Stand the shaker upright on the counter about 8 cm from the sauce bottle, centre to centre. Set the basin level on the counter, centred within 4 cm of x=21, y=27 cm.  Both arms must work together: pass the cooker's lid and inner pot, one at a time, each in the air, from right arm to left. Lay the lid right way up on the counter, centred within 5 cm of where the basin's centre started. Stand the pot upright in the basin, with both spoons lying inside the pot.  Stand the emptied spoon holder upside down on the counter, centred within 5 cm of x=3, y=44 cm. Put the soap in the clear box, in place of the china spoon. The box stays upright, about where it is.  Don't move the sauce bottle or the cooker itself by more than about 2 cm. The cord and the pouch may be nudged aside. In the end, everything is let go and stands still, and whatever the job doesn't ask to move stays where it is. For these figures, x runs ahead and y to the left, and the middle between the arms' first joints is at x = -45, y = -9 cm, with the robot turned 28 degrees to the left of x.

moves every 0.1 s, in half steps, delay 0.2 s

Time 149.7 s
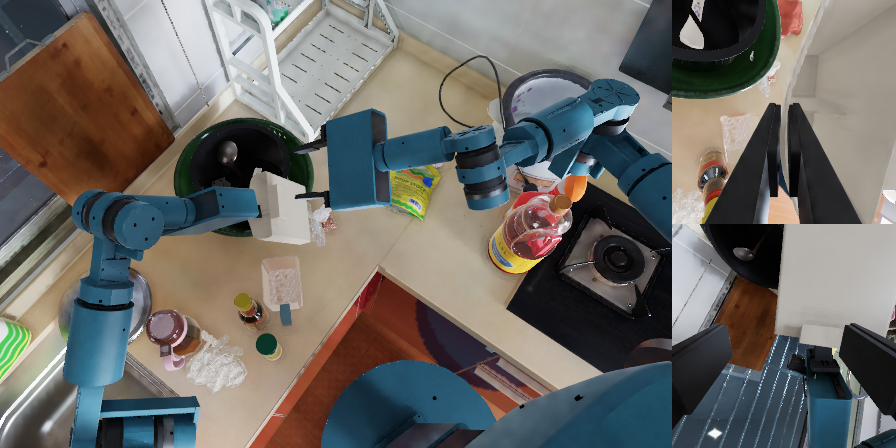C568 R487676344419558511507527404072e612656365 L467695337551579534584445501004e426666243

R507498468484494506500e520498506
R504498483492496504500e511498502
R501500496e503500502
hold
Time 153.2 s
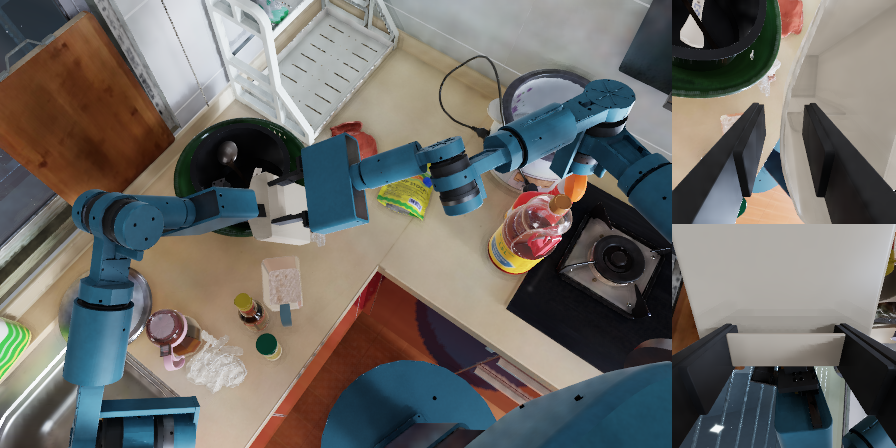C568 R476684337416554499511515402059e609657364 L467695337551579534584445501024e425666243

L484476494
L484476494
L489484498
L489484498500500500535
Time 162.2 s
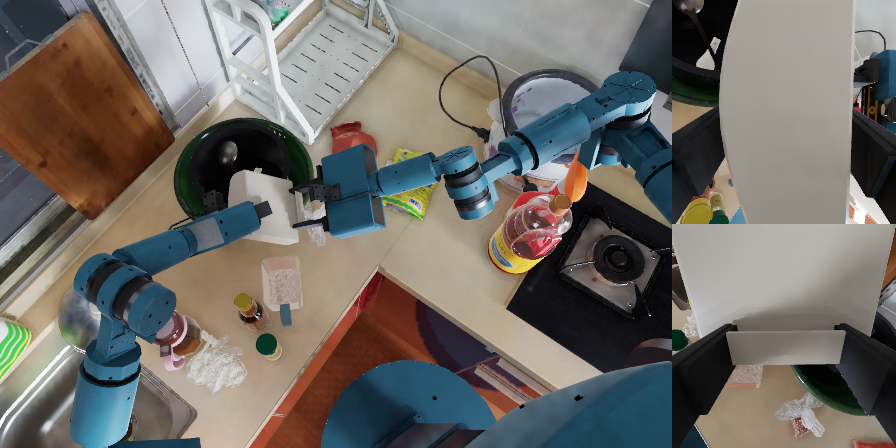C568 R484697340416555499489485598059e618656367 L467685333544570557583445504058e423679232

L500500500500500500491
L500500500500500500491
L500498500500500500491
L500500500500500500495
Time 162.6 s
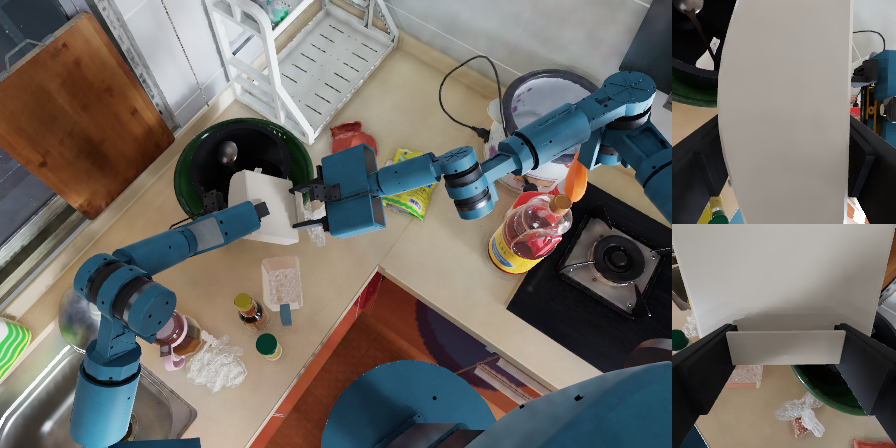C568 R484697340416555499489485598059e618656367 L467685333544569557583444504048e423679232

L500500500500500500495
L500500500500500500495
L500500500500500500505
hold
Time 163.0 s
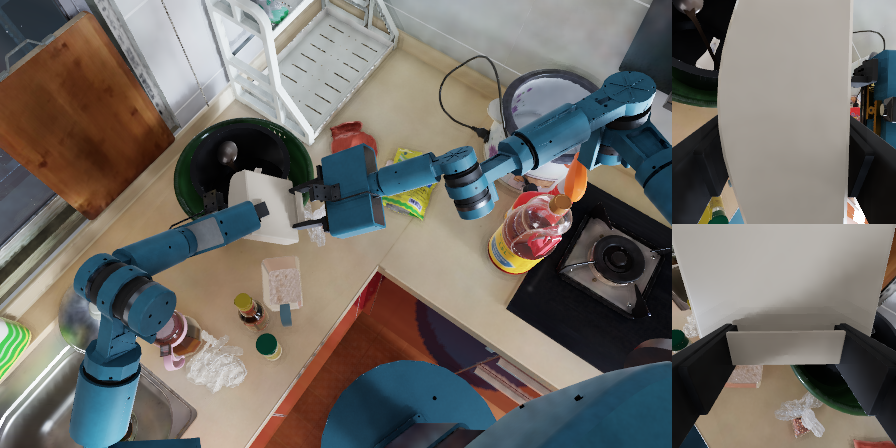C568 R484697340416555499489485598059e618656367 L467685333544569557583444504048e423679232

hold
R499498502502500501514
R500500500502500501513
R500500500500500500507
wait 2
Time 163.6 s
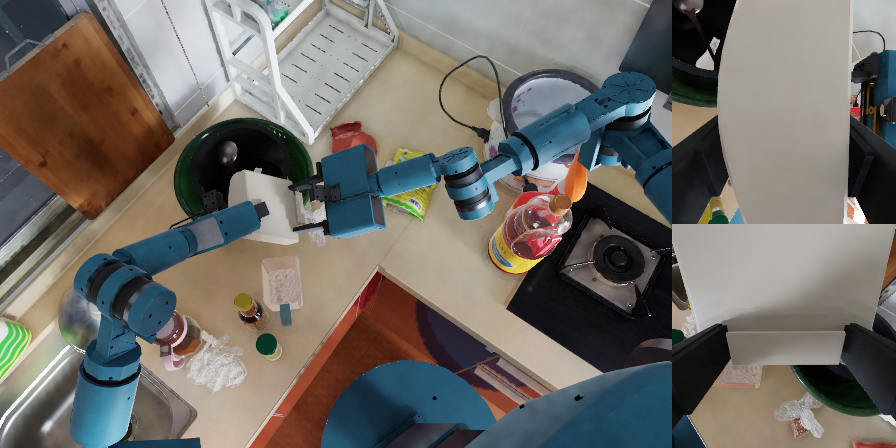C568 R484697340416554499489485598072e619656367 L467685333544569557583444504048e423679231

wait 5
L446534498489490509500e492498494
L326604479467470528500e471486483
L247638446451458537500e456480473
L296602435458466527500e464482478
L417538469482486509500e486490493
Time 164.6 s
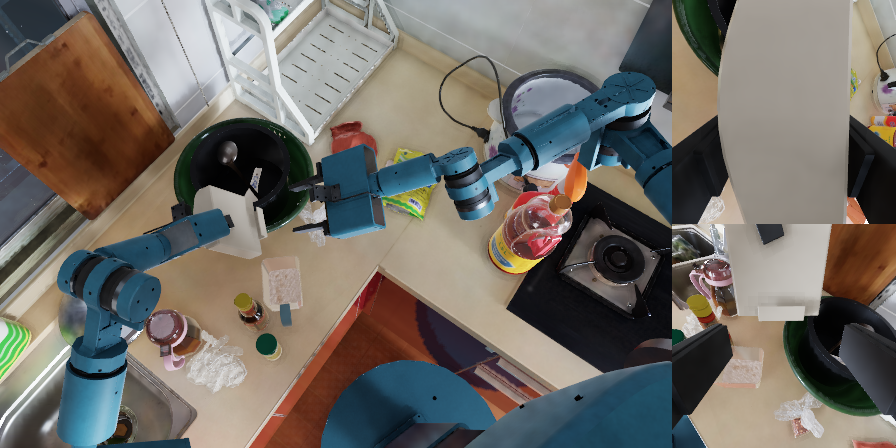C568 R484697340416554499489485598072e619656367 L435704327520587546588464531048e420677229

L486504496
hold
hold
hold
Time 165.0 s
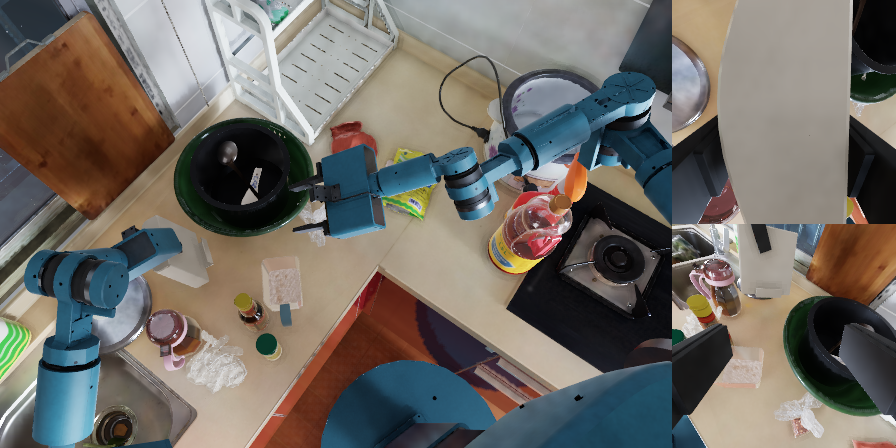C568 R484697340416554499489485598072e619656367 L423709323513591539587471540048e417676227

L494516506499498504500e504506501
L480558515497490512500e518518502
L467602524494484523500e533534505
L464626524494484530500e543542505
L474622521495488533500e545544504
L484598513497494529500e542536502
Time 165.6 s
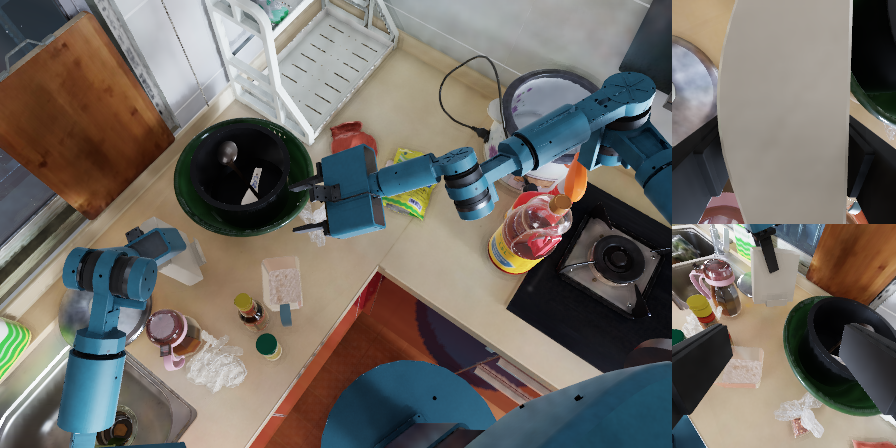C568 R484697340416554499489485598072e619656367 L416727328493592538586486549048e422681228

L493560507499498519500e527524499
L499524502500500507500e510510499
L501506498
hold
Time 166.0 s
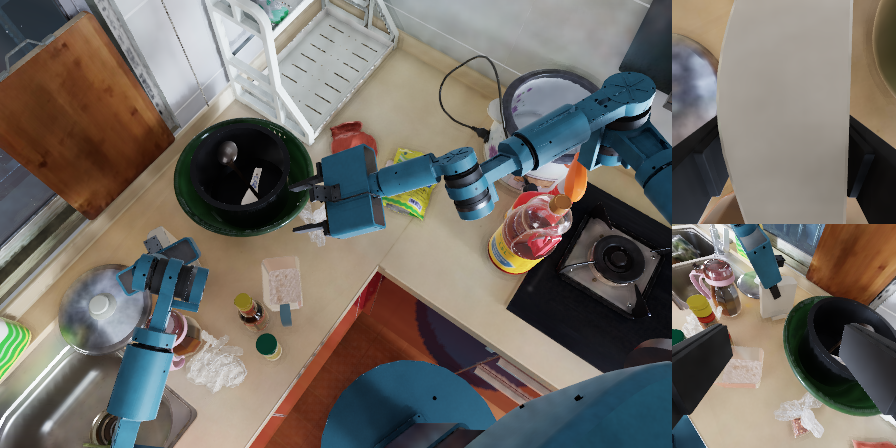C568 R484697340416554499489485598072e619656367 L414742330479591536586500552048e428687229

hold
hold
L500504500
L500510500
L500512500
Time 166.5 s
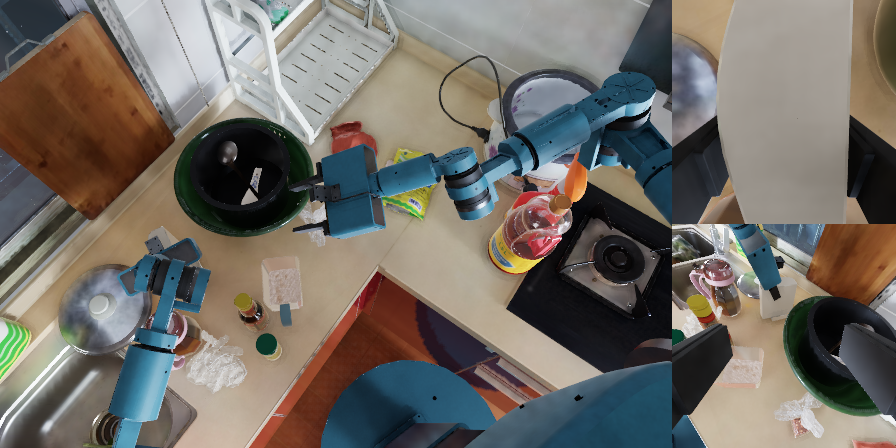C568 R484697340416554499489485598072e619656367 L414741330479591536586500551048e428687228

L500512500
L500506500500500500516
L500502500500500500516
L500500500500500500508
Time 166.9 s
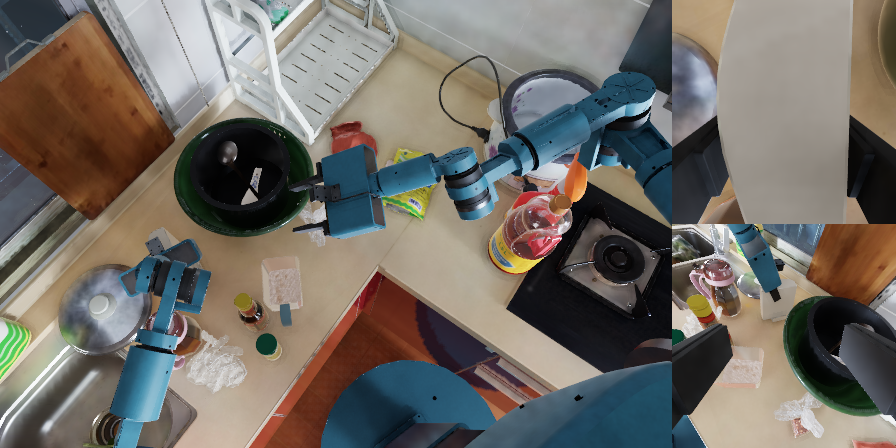C568 R484697340416554499489485598072e619656367 L413743330478591536586500551056e428687228

hold
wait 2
L501488498
L502476497
L501482498
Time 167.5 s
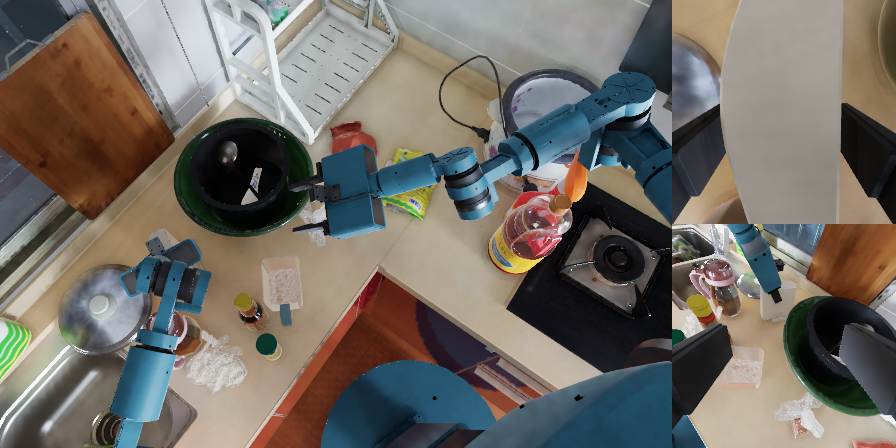C568 R484697340416554499489485598072e619656367 L414743330479591537586500551063e428687228

L501482498
L502476497
L502472497
L502474494
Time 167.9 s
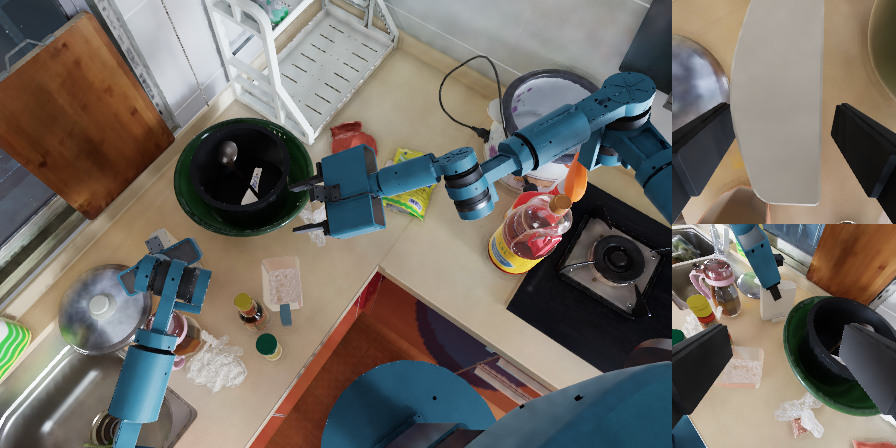C568 R484697340416554499489485598072e619656367 L415738329479591536586500551063e428687228

L502482497
L501482498
L502474497
L501480498
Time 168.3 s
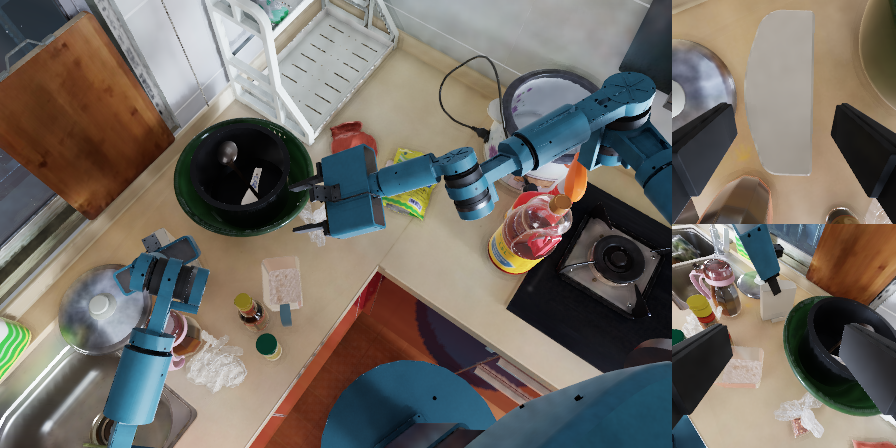C568 R484697340416554499489485598072e619656367 L415734328479591536586500551063e427686229

L500494500
hold
hold
hold
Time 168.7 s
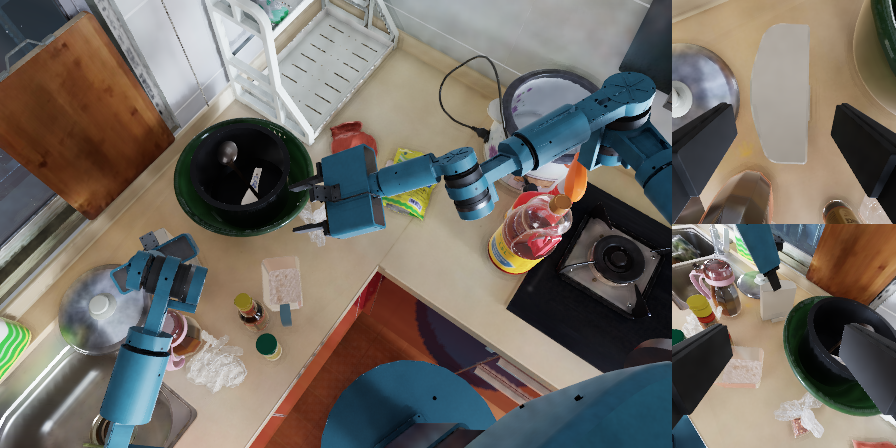C568 R484697340416554499489485598072e619656367 L415731328479591537586499551063e425684228

L492486490498500499500e491494499
L475450462495504497500e468484486
L459408429493510493500e444472472
L451380404493514493500e432462461
L454374397494518498500e433458457
L463392408497520501500e444462462
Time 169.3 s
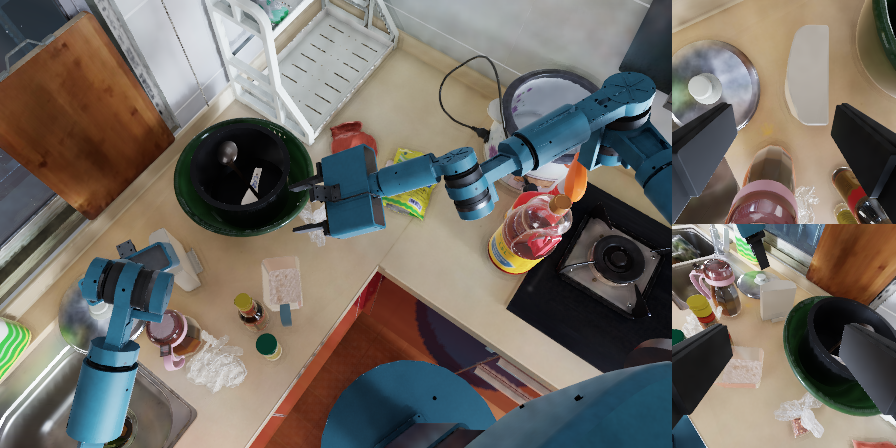C568 R484697340416554499489485598072e619656367 L409714313486594532589498545063e417680224

L478430439499514502500e465476474
L490472476e487490491
L498496496
hold
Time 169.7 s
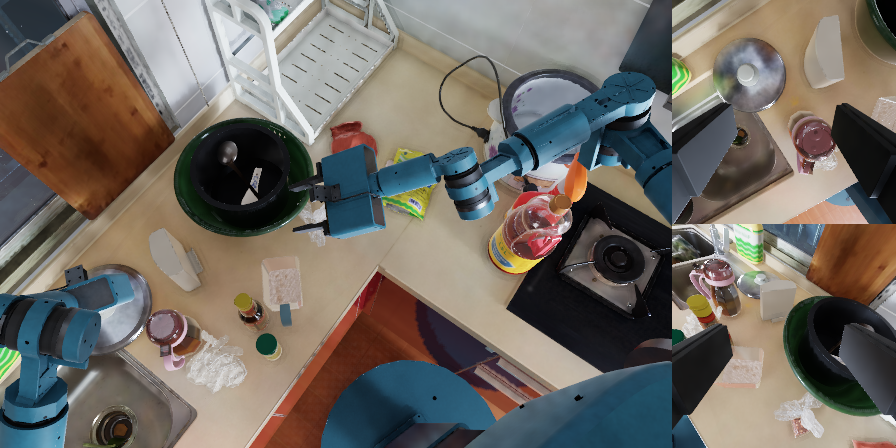C568 R484697340416554499489485598072e619656367 L403698299488594532593500536063e408674218

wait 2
R502510516499504497500e500500500
R510540557499514487500e500500500
R523572605497524476500e500498500
R544596643495534468500e500498500
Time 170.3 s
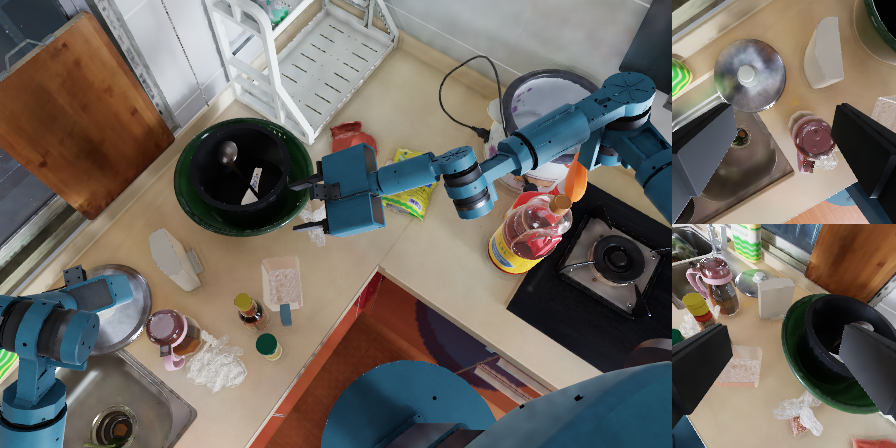C568 R485701345419558503493486599072e619656367 L403698299488594532593500536063e408674218

R569612662491542463500e500500500
R593616659486544459500e500500500
R611610642483542457500e500500500
R621596618481540461500e500500500
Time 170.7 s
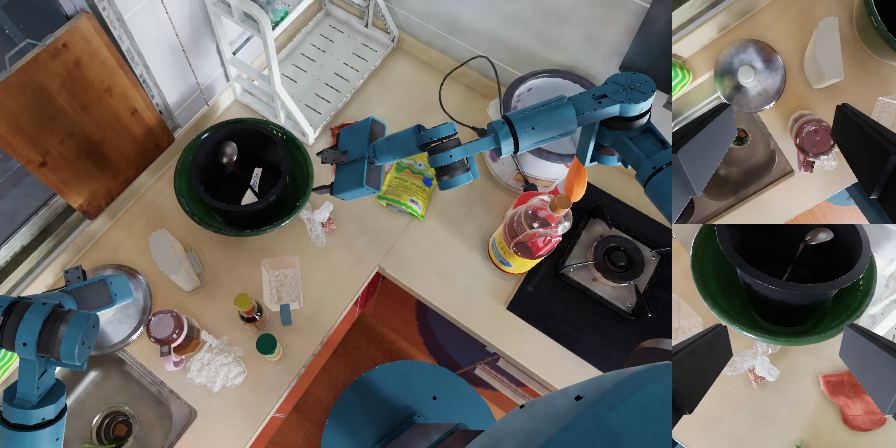C568 R500725378442579518519491598072e619656367 L403698299488594532593500536063e408674218

R618578594480536469500e503500502
R600558563480528477500e503500502
R577540540483522482500e500500500
R542520521491514489500e498500499
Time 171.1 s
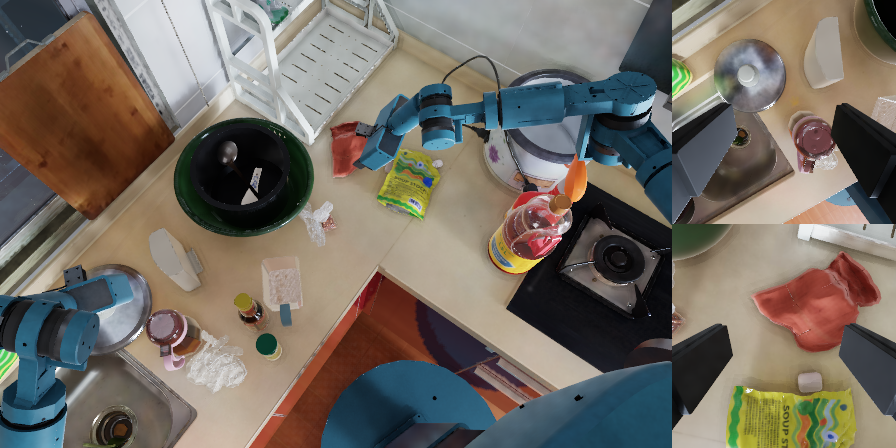C568 R525743399469594516543498590072e619656367 L403698299488594532593500536063e408674218

R514506507498506496500e500500500
hold
hold
hold
